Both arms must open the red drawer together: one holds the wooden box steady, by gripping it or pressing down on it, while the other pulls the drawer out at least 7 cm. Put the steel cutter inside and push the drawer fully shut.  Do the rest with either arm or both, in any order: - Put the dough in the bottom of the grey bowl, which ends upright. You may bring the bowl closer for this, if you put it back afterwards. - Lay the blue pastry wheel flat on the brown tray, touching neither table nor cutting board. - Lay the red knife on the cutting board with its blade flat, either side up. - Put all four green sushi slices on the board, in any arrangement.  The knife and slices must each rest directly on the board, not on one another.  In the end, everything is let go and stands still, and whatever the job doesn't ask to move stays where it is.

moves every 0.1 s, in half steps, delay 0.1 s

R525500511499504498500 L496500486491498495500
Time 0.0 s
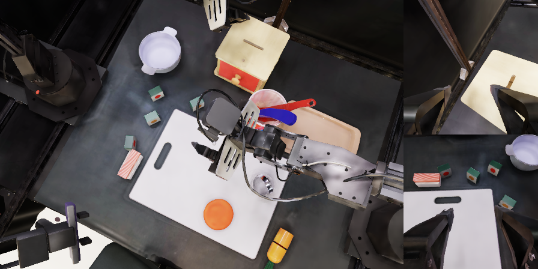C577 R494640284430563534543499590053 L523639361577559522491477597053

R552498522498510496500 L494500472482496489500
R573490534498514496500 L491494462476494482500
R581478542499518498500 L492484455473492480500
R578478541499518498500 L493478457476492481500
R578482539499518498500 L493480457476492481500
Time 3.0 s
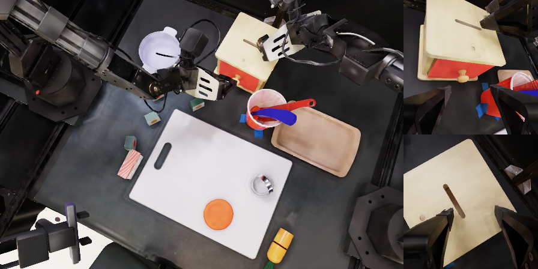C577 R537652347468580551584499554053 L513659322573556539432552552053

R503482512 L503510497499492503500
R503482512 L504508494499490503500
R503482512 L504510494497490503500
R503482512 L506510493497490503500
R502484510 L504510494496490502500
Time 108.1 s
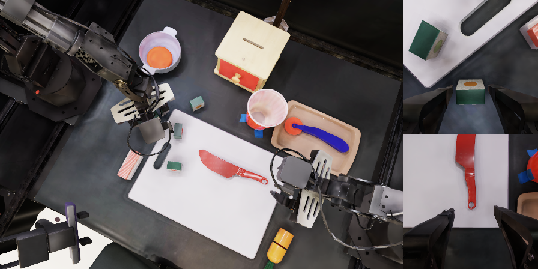C577 R538659259451584522538498592052 L462679302508599485590499544040

L500498500499500498486
L500498500500500500491
L500498500500500500491
L500498500500500500491
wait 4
L500472500
L500448500
L505426497
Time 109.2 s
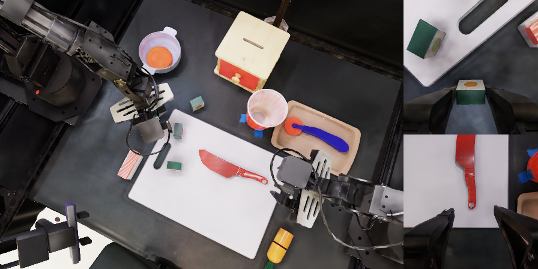C577 R538659259451584522538498592052 L461677302506599486590501544035

L509420496
L509442496
L509468496
L509484496
L511486495
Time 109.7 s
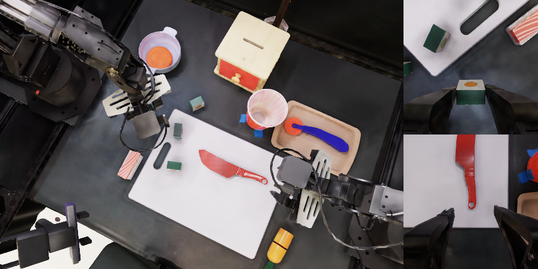C577 R538659259451584522538498592052 L461668303506599486590501544035

L511486495
L511488495
L511488495
L509488496
L509488496
L511488495
L511488495
L509488496
L511488495
L511488495
L509488496
L509488496
L509488496
L509488496
L509488496
L507490497
L505494496
L503498497
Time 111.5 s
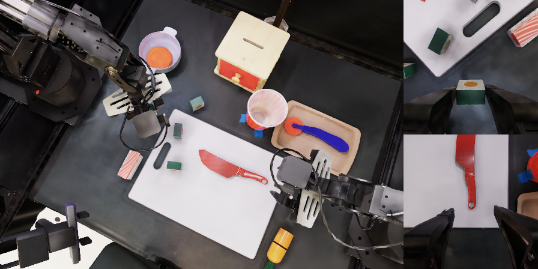C577 R538659259451584522538498592052 L462667302508599485590499544035

hold
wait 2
L514494474500504500490
L529488449499508498490
L526492452499510498490
L529494449500508500490
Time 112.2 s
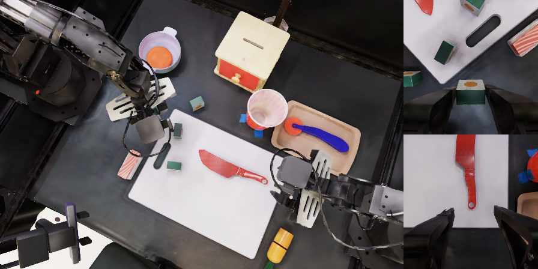C577 R538659259451584522538498592052 L466665297510598484591498541035

L535494442500506500490
L540492429500508500490
L527496448500508500490
L528502447500506500490
L537506441501504502490
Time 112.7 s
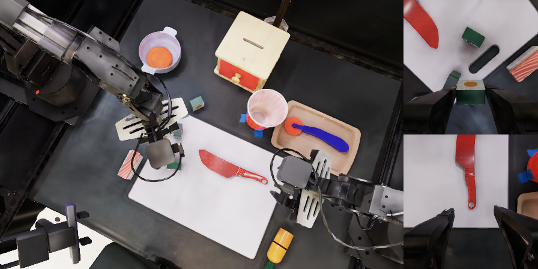C577 R538659259451584522538498592052 L473663285510598484593497538035

L541508426
L528506447
L528512447501504502490
L533518443
L540522429502502504490
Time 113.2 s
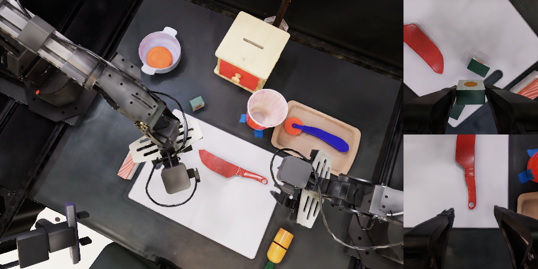C577 R538659259451584522538498592052 L481665273508598484593498537035

L526516446
L525526449
L532534445
L526530452
L515532471
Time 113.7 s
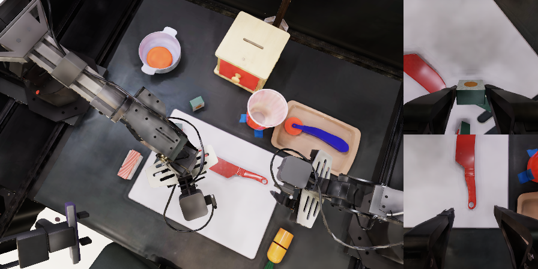C577 R538659259451584522538498592052 L488671262506599485593500536035

L507538486
L501538493
L497534495
L495524498
L491514500
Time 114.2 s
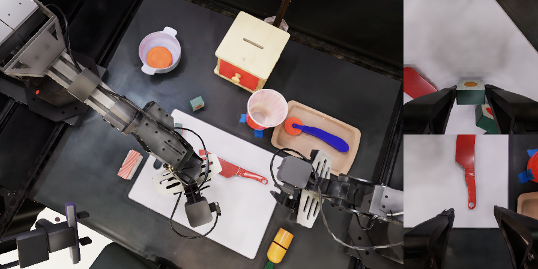C577 R538659259451584522538498592052 L490677260508598484593499537035

L491508500501502502514
L491506500501502502514
L491506500501502502511
L491506500
L491506500
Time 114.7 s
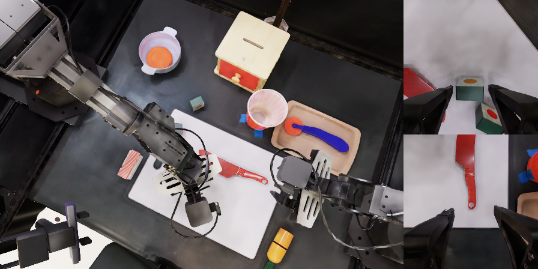C577 R538659259451584522538498592052 L490677260508598484593499537048

L491506500
L493506499
L496502500
L497502499
L497472499
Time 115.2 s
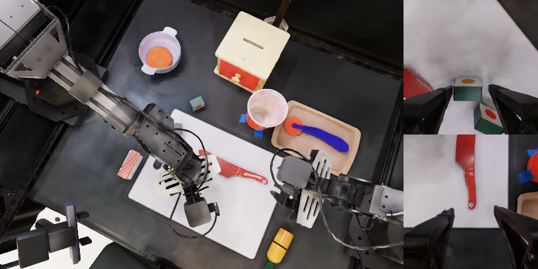C577 R538659259451584522538498592052 L489677260507599484593499536048

L497442499
L506422523
L518408543
L527432567497496495500
L531460585498492496500
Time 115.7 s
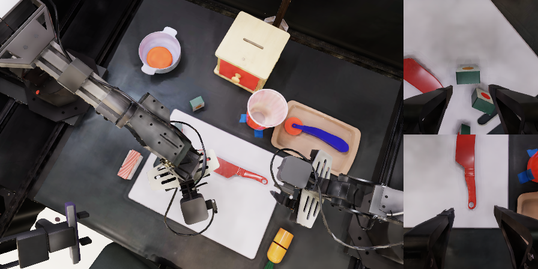C577 R538659259451584522538498592052 L488668265504599486594501534048

L527480591499492498500
L521488592497494499500
L520486590497494499500
L520488590499492498500
L520488590498492496500
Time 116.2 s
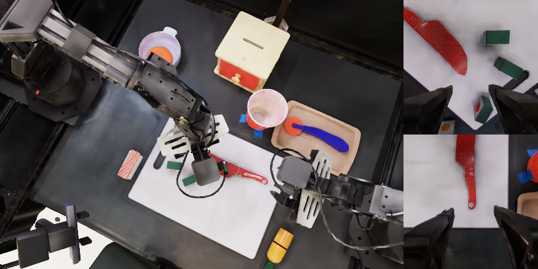C577 R538659259451584522538498592052 L493667286504599486593501538048

L519490588498492496500
L520490590498490496500
L520490590498490496500
L519490584497492495500
L517490574497492495500
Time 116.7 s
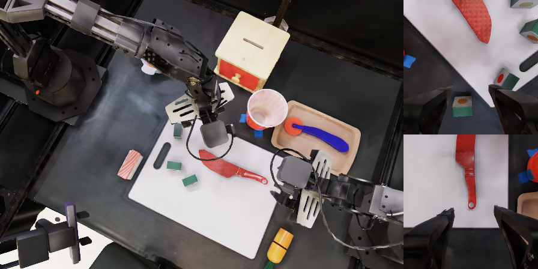C577 R538659259451584522538498592052 L496668302505599486591501541048

L513490560498492496500
L509488538498494496500
L508490532
L507490530
L506490532
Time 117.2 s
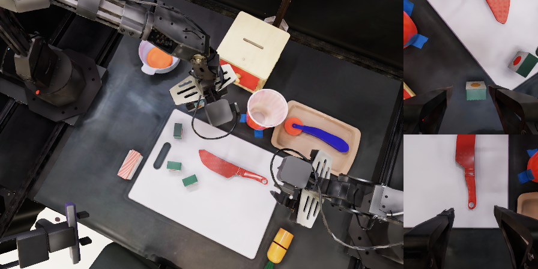C577 R538659259451584522538498592052 L498668311506599485590501543048

L506490532
L508490527498496496500
L507490525498496496500
L506490523500496496500
L507490525
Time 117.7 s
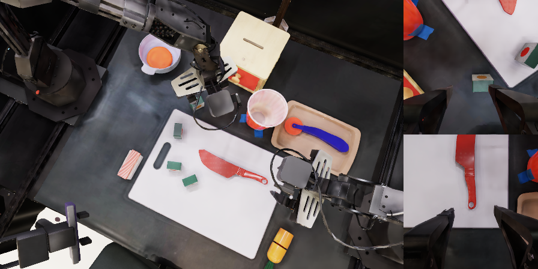C577 R538659259451584522538498592052 L498668315506599485590501544048

L505490520
L505490515
L505490511
L504490509
L504490509
L504490509
L504490509
L504490509
L503490507
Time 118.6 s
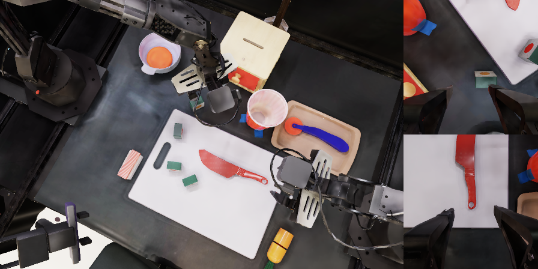C577 R538659259451584522538498592052 L499668316507599485590500544048

L502492504
L503496501
hold
hold
L479498488
L459498473
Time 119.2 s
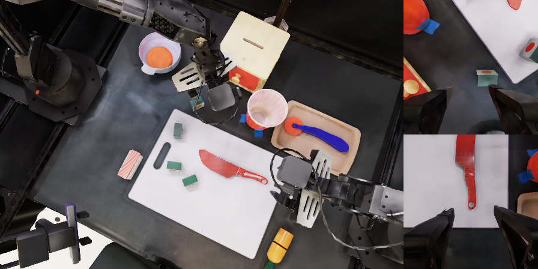C577 R538659259451584522538498592052 L498667317508599486589499545048

L460510470
L466522469
L480532481
L490536489
L494540492
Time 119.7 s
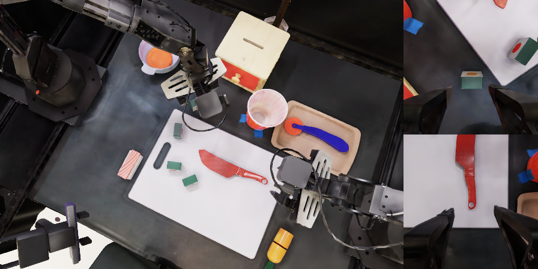C577 R538659259451584522538498592052 L493670314510598486589498545048

L494546492
L494550492
L491552491
L491538491
L492526493
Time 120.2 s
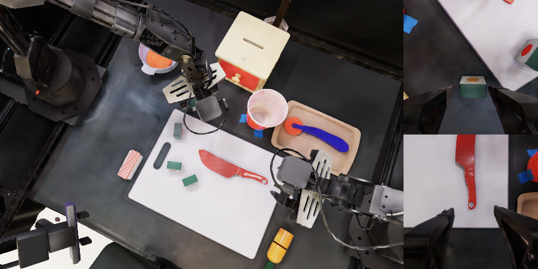C577 R538659259451584522538498592052 L494677313511598486589497546048

L490518493
L490516493
L490516493498500505477
L490516493498500505477
L490516493500500504486
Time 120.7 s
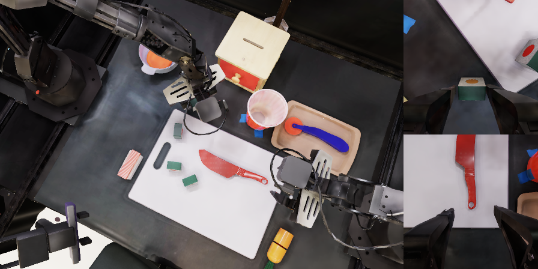C577 R538659259451584522538498592052 L494677313511598485589497546035

L490516493500500504491
L491516495500500504491
L491516495501502506491
L491516495
L489516496
L491516495
L491516495
L491490495
L491466495
L496442495
L506422495
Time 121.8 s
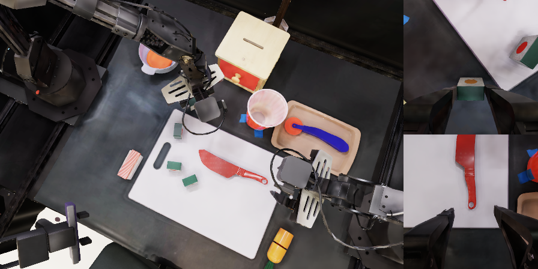C577 R538659259451584522538498592052 L491674313506599485589501545035

L508442494
L508466494
L506484493
L507488492
L506488493
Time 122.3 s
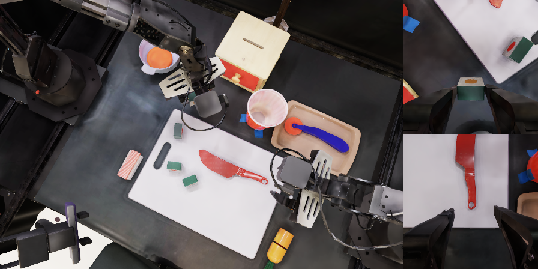C577 R538659259451584522538498592052 L492668313507599485589501545035

L506488493
L507488492
L506490493
L506490493
L506490493
L506490493
L506490493
L506490493
L505492497
L502496499
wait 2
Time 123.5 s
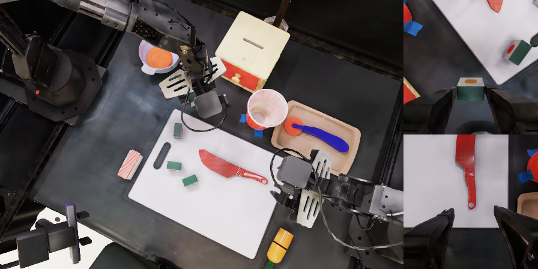C577 R538659259451584522538498592052 L492667313508599485589500545035

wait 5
L502500471
L502500442501502502490
L501502418
L500508414502506504490
L499514417502506504490
L499514445
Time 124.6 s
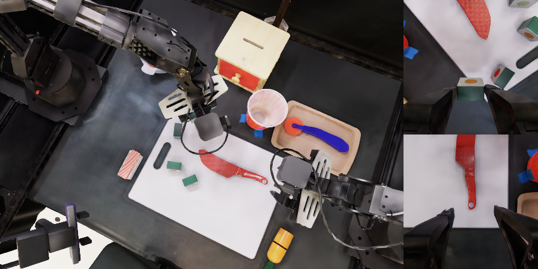C577 R538659259451584522538498592052 L493665297508599485590499544035

L499514445
L501514440
L500514423
L497514442
L500514443
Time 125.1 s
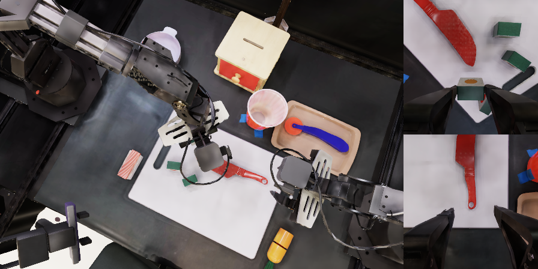C577 R538659259451584522538498592052 L493665282508598485591499542035

L502514437
L502514424
L499512441
L497514442
L502512437502498499490
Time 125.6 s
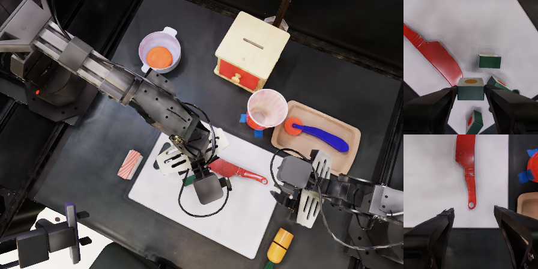C577 R538659259451584522538498592052 L493665269508598485590500543035

L502514424
L499514441
L500530447501498502490
L503544446
L506542460
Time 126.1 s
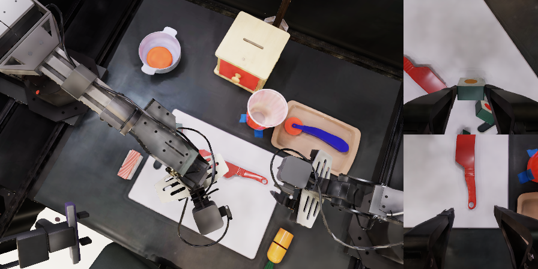C577 R538659259451584522538498592052 L494668254509598484589499545035

L499548478
L497558497
L500554504
L497552508
L495536509
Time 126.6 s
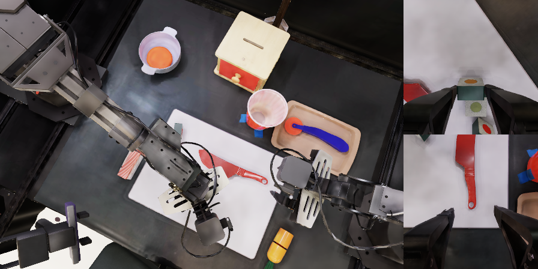C577 R538659259451584522538498592052 L494674251510598484589499545035

L495526509
L495522509503498503514
L495520509503498503514
L495518509502498504511
L494518507
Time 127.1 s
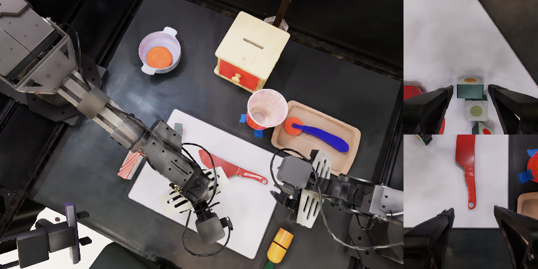C577 R538659259451584522538498592052 L494675251510598484589499545048

L494518507
L495518509
L495518509
L495518509
L497516508
L498480505
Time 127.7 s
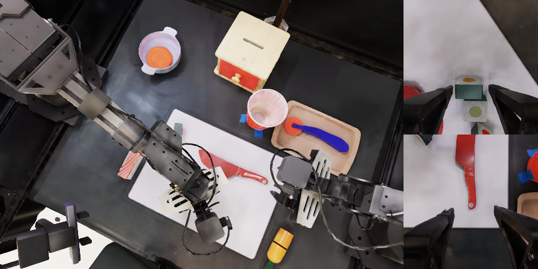C577 R538659259451584522538498592052 L493677251509598484589499546048

L497444503
L483418517
L472398526497500493500
L455420541493500490500
L441448549494500492500
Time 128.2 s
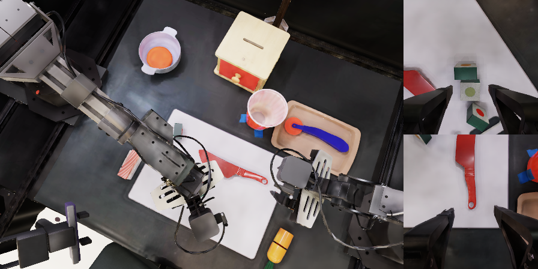C577 R538659259451584522538498592052 L488666256508598485589500546048

L441468549494500492500
L441474549493502490500
L445476548493502490500
L451478542493500490500
L461482534494500492500
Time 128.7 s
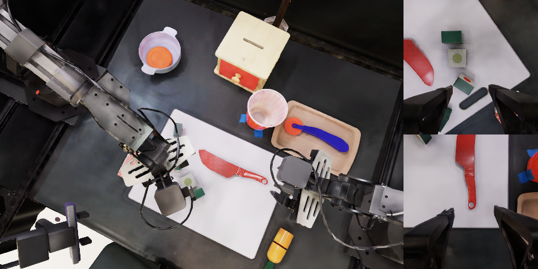C577 R538659259451584522538498592052 L475661266513597481589497546048

L476488520496500495500
L482492517496500495500
L482494517497500495500
L482492517497500495500
L485492516
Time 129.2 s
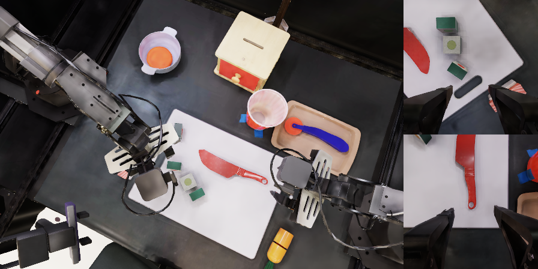C577 R538659259451584522538498592052 L469659270517596478589495546048

L489494514498500496500
L489496514497500495500
L488498512
L488496512
L493496510
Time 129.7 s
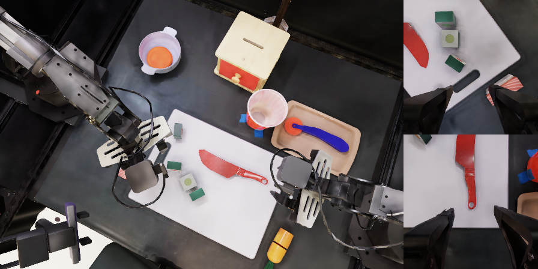C577 R538659259451584522538498592052 L466658273519595476588494546048

L496498506
L500500504
hold
hold
hold
